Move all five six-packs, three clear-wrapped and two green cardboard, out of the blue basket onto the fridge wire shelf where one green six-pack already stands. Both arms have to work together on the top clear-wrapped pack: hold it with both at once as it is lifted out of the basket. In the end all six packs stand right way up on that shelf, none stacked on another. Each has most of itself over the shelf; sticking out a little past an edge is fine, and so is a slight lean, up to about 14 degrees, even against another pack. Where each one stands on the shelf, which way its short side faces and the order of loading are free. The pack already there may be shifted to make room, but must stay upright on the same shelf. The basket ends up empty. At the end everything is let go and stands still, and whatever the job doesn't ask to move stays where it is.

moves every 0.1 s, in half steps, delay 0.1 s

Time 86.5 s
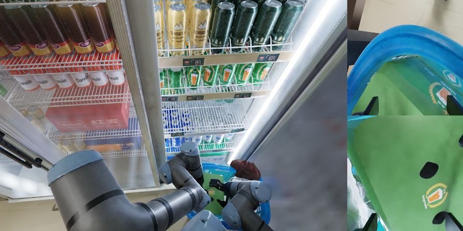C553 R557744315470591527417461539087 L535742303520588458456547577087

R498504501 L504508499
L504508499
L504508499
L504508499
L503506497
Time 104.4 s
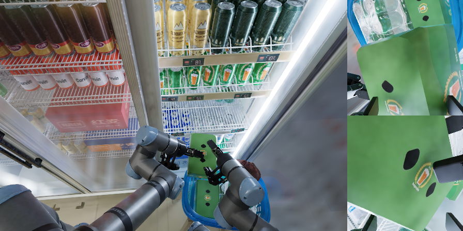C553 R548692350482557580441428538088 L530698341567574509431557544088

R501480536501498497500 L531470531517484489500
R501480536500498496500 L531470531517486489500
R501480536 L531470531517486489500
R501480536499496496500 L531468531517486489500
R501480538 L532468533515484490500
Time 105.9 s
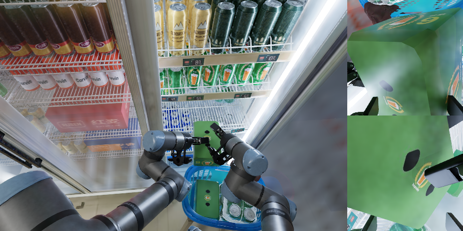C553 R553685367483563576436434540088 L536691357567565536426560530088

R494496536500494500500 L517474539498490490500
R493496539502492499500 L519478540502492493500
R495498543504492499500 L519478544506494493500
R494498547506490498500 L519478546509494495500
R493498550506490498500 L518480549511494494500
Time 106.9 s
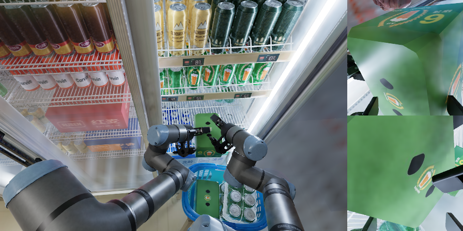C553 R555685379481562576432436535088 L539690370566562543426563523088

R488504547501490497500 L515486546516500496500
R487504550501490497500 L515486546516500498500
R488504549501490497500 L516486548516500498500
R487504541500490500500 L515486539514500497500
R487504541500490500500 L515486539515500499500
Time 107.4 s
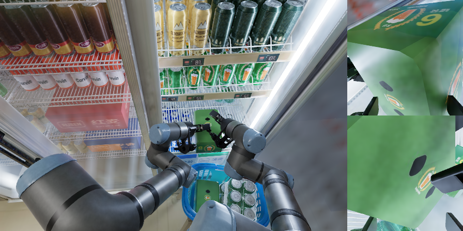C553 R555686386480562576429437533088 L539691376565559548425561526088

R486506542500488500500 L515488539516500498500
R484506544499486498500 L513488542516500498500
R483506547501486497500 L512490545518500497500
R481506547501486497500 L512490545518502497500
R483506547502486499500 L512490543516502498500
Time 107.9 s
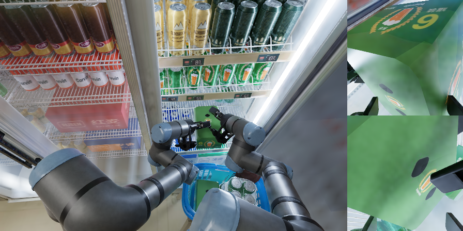C553 R555687392478563575427439530088 L540692382564556552424559529088

R483506540502488499500 L511488536515502499500
R482506537502488499500 L511488534513502500500
R483506534502490499500 L509488531510500498500
R482506532504490499500 L509488529510500498500
R483504530504490500500 L508488527507500497500
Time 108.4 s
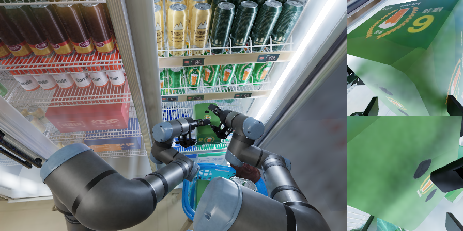C553 R555688399475563574424440526088 L540693388563554556424556533088

R483504528504492500500 L507488525507500497500
R484502525504492500500 L509488524506502498500
R485502523504494500500 L508488522506502498500
R484502521503494501500 L508488521506502498500
R485502518503494501500 L508488516505502496500
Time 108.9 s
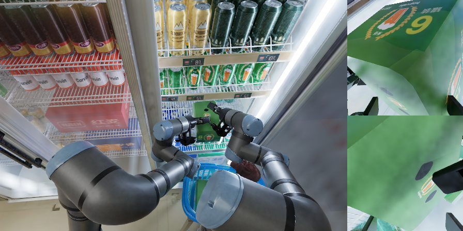C553 R555689402474562574423440523088 L540694392563553557424555533088

R485500516503494501500 L507488514
R486500514503494501500 L507486512
R486500514503494501500 L509486512
R485500512503494501500 L509486512
R487500511 L508486510
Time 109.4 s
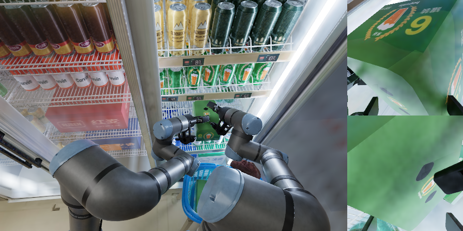C553 R554689405473561574423440521088 L540694394563552558424555534088

R486500509 L507488508
R488502507 L508490504
R487502505 L507490502
R487504505 L507492502
R489504504 L507494502504500499500
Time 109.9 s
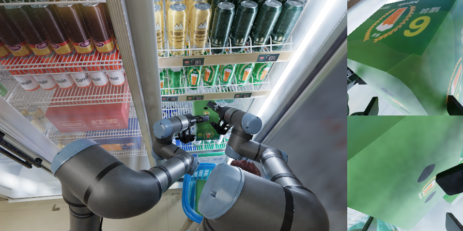C553 R554690406473561574422440520088 L540694395563552558424556534088

R489504504503496501500 L507496502
R489504504 L505498502
R489506504 L504500500
R489506504 L504500500
R488506502 L506502498
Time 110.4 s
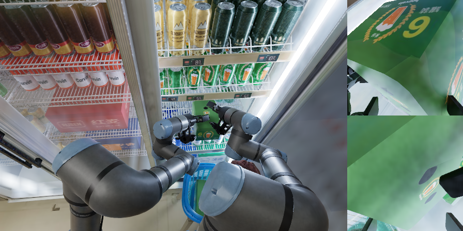C553 R554691407472560575422440519088 L540694396563551559424555534088

R490504502 L506502498
R489502500 L506502498
R489502500 L506502498
R489500500 L506502498
R489500500 L506502498
R489500500 L506502498
R489500500 L506502498
R489500500 L506502498
R489500500 L506502498
R489500500 L506502498
R489500500 L506502498
R489500500 L506502498
R489500500 L506502498
R489500500 L506502498
R491500499 L504502499
R492500501 L501502497
R497500499 L499500496
R501500497 L493500494
R506496487 L489496483
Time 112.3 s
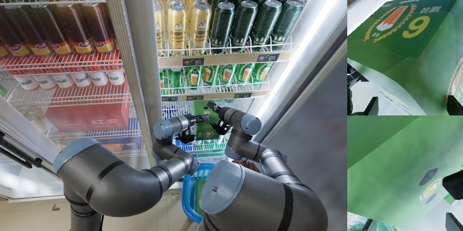C553 R554691407472560575422440519088 L540694396563550559424555535088

R511490477 L488490473
R511490477 L487488477
R515488471501500497500 L488484473
R515490467502500495500 L487484471
R515490460504498492500 L486484467500502500500
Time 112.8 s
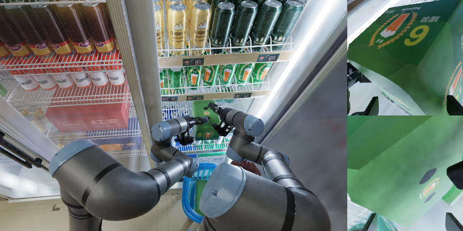C553 R555690404471560575422440518088 L539694392564551558424555535087

R516490458504498492500 L485484465
R517488455505498492500 L484484463
R514490463504498492500 L487486471
R514494463505498492482 L487488471499502503500
R511494462505498490482 L485488471
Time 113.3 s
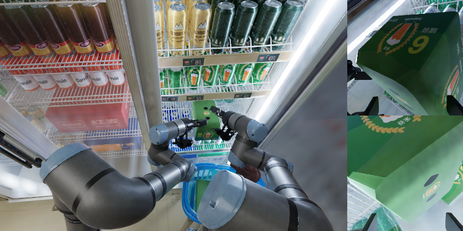C553 R557689398472560575420442516088 L537693387564551557425556535087

R512496457506496487482 L484488470
R511496455506496487490 L484490468499502503500
R512498453508496486491 L483490466499502503500
R512498453508496486500 L483490466499502503500
R512498453508496486500 L483490466497504503500
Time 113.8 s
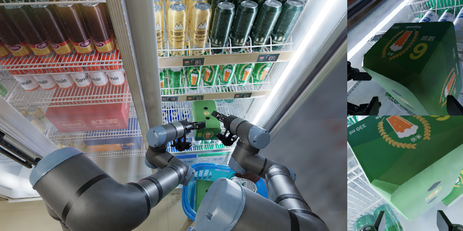C553 R559688392474559577416447513070 L535692383564552556424555535087

R510500453507496485500 L482490468
R506504453507496485500 L482492468497504503500
R503508452508496482500 L482492468
R503510452508494482500 L480494469498504505500
R503510452508494482500 L480494469498504505500
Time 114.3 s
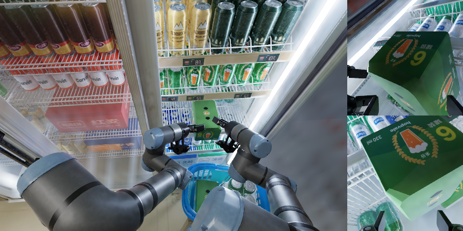C553 R559689385477558578412453509070 L533691378564554554424554536087

R503512452508494482500 L481494471498504505500
R502508461507496485500 L485494476
R499512464507496485500 L485494478
R496516465507496485500 L485496478499504503500
R493522464508496482500 L485496476497504503500
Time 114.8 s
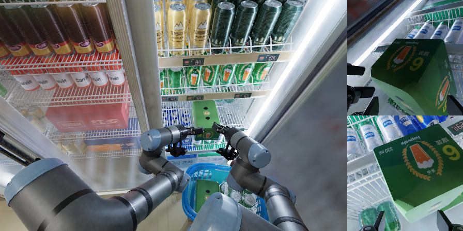C553 R559691378480557580408461505070 L530690374564556552424553537087

R490526463508496482500 L484498474497504503500
R490526463508496480500 L482498475497504503500
R491526465508496482500 L482498475498504505500
R488530468508496480500 L483498477498506505500
R485532471508496480500 L483498477498506505500
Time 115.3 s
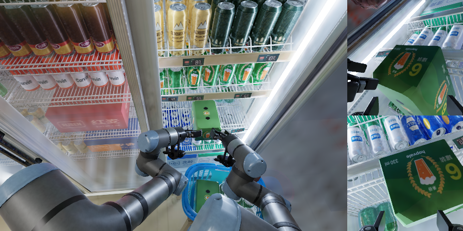C553 R558694373483555582405469501070 L529691370564558550424552538087

R484536474506496481500 L483500477498506505500
R481538477506496481500 L483500477498506505500
R481540477506496481500 L483500477498506505500
R480540480506496481500 L483500477497506503500
R486532484505496485500 L487500481
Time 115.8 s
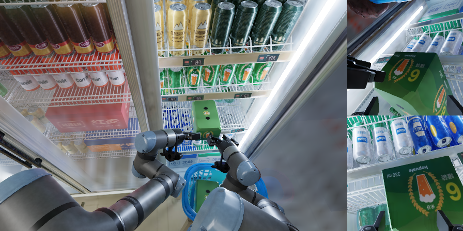C553 R555699369486554583402479498070 L526691366564561547424551540087

R485530488505496485500 L487502481497504503500
R485530493504496488500 L487502483497504503500
R483530496504498488500 L487502483498504505500
R484530497504498488500 L486502484500506504500
R484528497504498488500 L486502486500506504500
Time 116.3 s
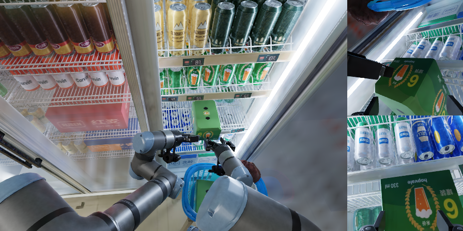C553 R553704367489553584401486495070 L525692363565563544424550541087

R485526499505498490500 L488502485499504503500
R487524499503498490500 L489502487499504503500
R489522498503498490500 L489500489
R489520500503498490500 L489500489499504503500
R491518499502500493500 L490500491
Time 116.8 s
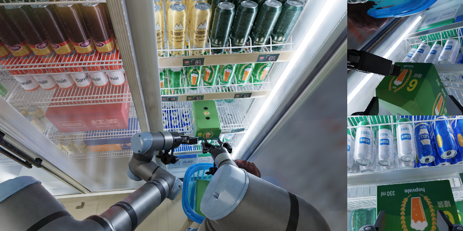C553 R550708367490551585401491494070 L524693361565564542424549542087

R491516499502500493500 L493500492
R493512498 L493500494
R494512500 L493500494499502503500
R496510500500500496500 L493500494
R496510501 L493498494
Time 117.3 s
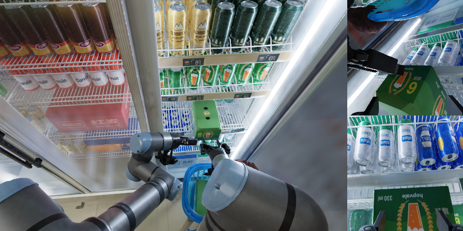C553 R549710367492551586400495494070 L523693359565565540424549543087

R496510501500498496500 L493498494
R496510501 L494498496501502502500
R496508501 L494498496
R497508503501500497500 L494498496
R497506503 L492498496
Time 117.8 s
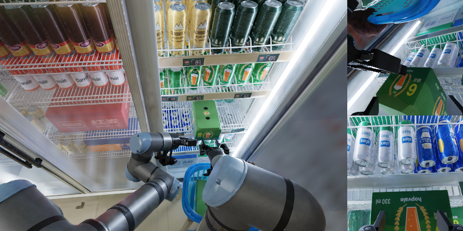C553 R548711367492551586400496493070 L522693358564566540424548544087

R497506503503500497500 L492500496501502502500
R497506503 L492500496
R497506503 L495500498
R497506503500500496500 L495498498498502501500
R497506503 L495498498
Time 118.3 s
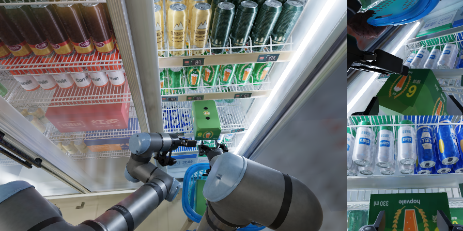C553 R547712367492550586400498493070 L522694358564566539424548544087

R497506503 L494498496
R499506503 L495496498
R501504502 L496496500
L498496501
hold
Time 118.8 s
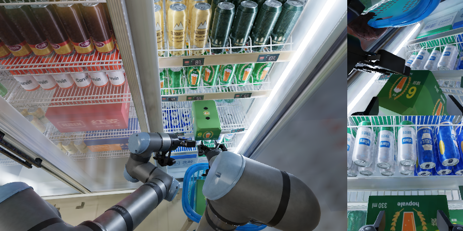C553 R547713368493551586400499493070 L521694357564566538424548544087

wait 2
R505500509501500497500 L494502496501502502500
R511500517503502497500 L490506491500506504500
R509500529 L485510482498508507500
R505498537 L482516475496512508500
R501498532 L485514476496510508500
R499498532 L487514477498510505500
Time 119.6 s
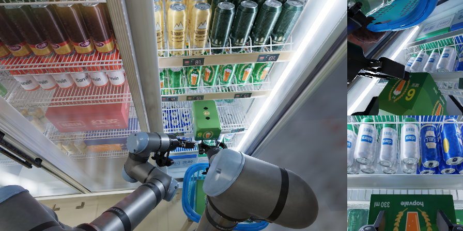C553 R548713371495550587400501493070 L520694356564568536425546547087

R499500530 L490512480498510505500
R499500530 L491512482498508505500
R497498531 L491512482498508505500
R498498535 L491512482497508503500
R497496537 L489512481497508503500
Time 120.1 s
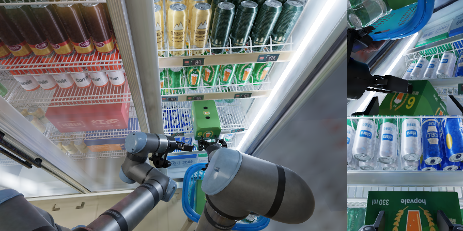C553 R548713375495549587400501494070 L518696353564570532426545550087

R496496542 L489512481497510503500
R497494544 L489512481495510504500
R497496537498502501500 L492510484497508503500
R497496537 L493512486497508503500
R496496540 L494510485497508503500
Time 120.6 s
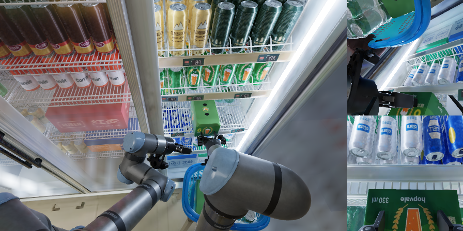C553 R548712381495550587400501494070 L516697350564572528427544552087

R496496536 L495510487497506503500
R498496539 L494510485497508503500
R498496541500502500500 L493512486497508503500
R497496544 L492512484497508503500
R498496546 L492512484497508503500
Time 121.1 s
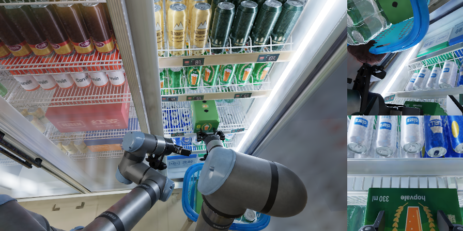C553 R547712387496550587400501495070 L516699348564573524429544554087

R497496548 L494512483497508503500
R497496548 L494512483497508503500
R498496539 L495510487499506503500
R498496539 L495510487499506503500
R498496539500502500500 L495510487497506503500
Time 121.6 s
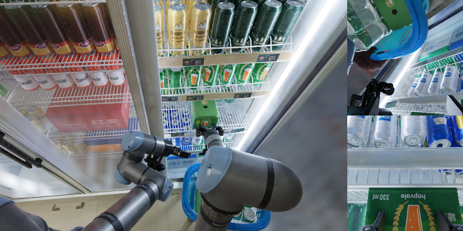C553 R547711394496550587400501495070 L514700346563575521430543557087

R499496543 L495510487497508503500
R498498535 L498508488497506503500
R499498537 L498508488499506503500
R499498539 L498508488499506503500
R499498543 L498508488499506503500
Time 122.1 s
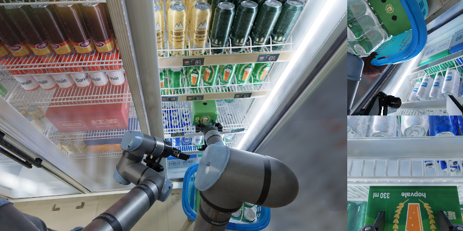C553 R547711400497550587400501496070 L514701344563576518431543558087

R499498537 L498508490
R499498539 L498508488496506501500
R499498539 L498510488496506501500
R499496543 L500510487496506501500
R498498535 L498508490
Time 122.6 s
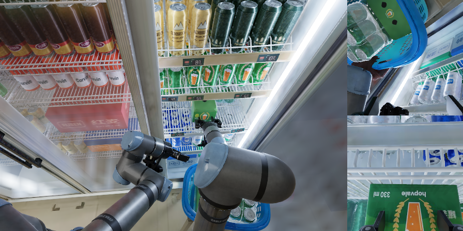C553 R547710406497550587400501496070 L513702342562577516432543560087

R499496537 L500508489498506501500
R499496539 L500508489498506501500
R499496543 L500510487497506503500
R499498537 L500510489497506503500
R499498539 L500510487497506503500
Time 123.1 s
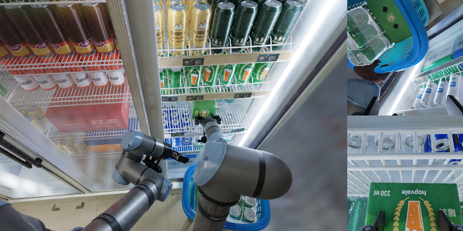C553 R547710411497550587400501496070 L513703341562577513434543561087

R499498539 L501508487498506501500
R499498543 L501508487498506501500
R501498536 L503506490
R499498539 L502508489496506501500
R499496539 L502508489496506501500
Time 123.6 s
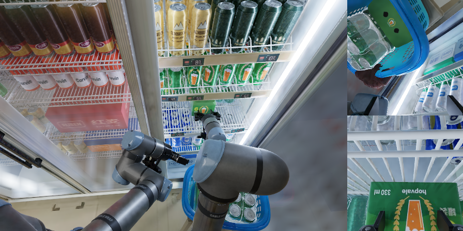C553 R547709417497550587400501496070 L513704339562578510435543563087

R499496543 L503510486496506501500
R500498534 L503508490498506501500
R499496537 L502508489496506501500
R499498539 L504510488496506501500
R499498543500498500500 L503512486497506503500
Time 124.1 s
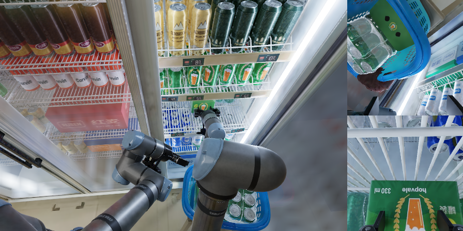C553 R547709423497550587400501496070 L513705338562578507437544564087

R501498536 L505510490497506503500
R499496539 L506510487497506503500
R499496539 L506510487496506501500
R499496543499498503500 L505510485496508501500
R498498535 L506508487496506501500
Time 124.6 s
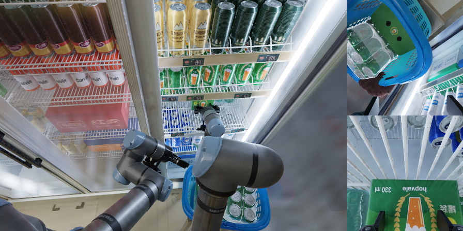C553 R547708429497550587400501495070 L513707336561579505438544565087

R499498537 L506510487496506501500
R499498539500498500500 L506510487496506501500
R498498541 L506510487496508501500
R499498537 L507510489496506501500
R498498535500498500500 L507508489496506501500
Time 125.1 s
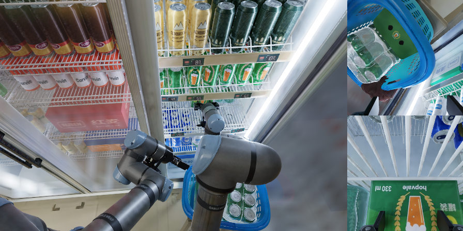C553 R547708435496550587400501495070 L514708334561580501440545566087

R500498534 L507508489496506501500
R499498532 L507508489496506501500
R499498532498496501500 L507508489496506501500
R500498528 L505508492
R499498526 L505508492
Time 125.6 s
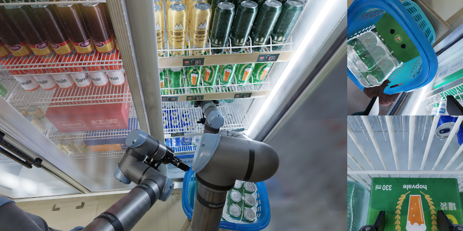C553 R547708440495550587400501494070 L515709333560580498442545567087

R498498524 L505508492498504501500
R500498523 L507506491
R499498522 L507508491496504501500
R501500519 L505508492
R500500517 L505508492
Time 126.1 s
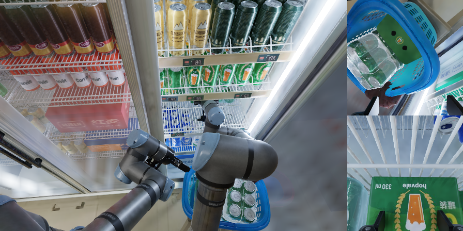C553 R547707443494550586400501493070 L515709331560580496443546568087

R499500515 L506506493498504501500
R500500511 L504504494
R499500509 L506504493498504501500
R498500507 L506504493
R498500507 L505506492496504501500
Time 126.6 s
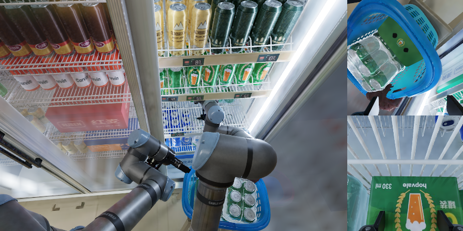C553 R547707446494550586400501493070 L516710331559580495443546568087

R498500507 L507506491
R500500506 L507506491
R500502504 L508506493496504501500
R500502504 L506506493
R500502504 L506506493
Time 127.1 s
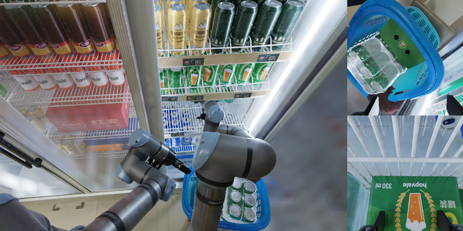C553 R547707447494550586400501493070 L516710329559581493444547568087

R500502504 L506506493498504501500
R499502503 L506506493
R499502503 L506506493496504501500
L506504493
R499502503 L507504491496504501500
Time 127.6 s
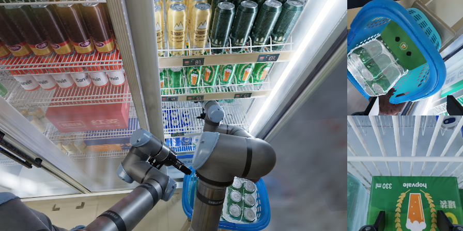C553 R547707447494550586400501493070 L517711329558581491445547569087

L506504493
L504504494
L503504497
L504504499
L504502499
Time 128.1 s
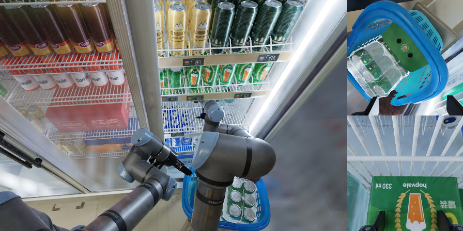C553 R547707447494550586400501493070 L517711328558581489446548569087

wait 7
R500502494501498502500 L501502497
R500502487 L503502497498502501500
R500502470 L508504493496504501500
R503502456 L510506488495506504500
R508498435497500503500 L517506483493508505500
R512498419495502504500 L522508479491510505500
